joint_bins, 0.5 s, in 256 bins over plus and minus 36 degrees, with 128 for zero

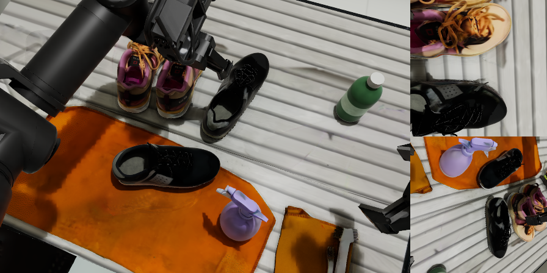R joints -111 -79 110 -132 -70 47 26, 373 -187 265, 19 54 -82, 94 -34 0, 106. L joints -57 24 -39 -61 121 76 75, 536 160 143, 18 -10 -98, -10 -99 9, 107. Camera 163 16 826, 32 11 -94, 33 -94 0

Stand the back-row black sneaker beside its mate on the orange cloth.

128 128 128 128 128 128 128 254 99 100 93 155 129 127 125 254
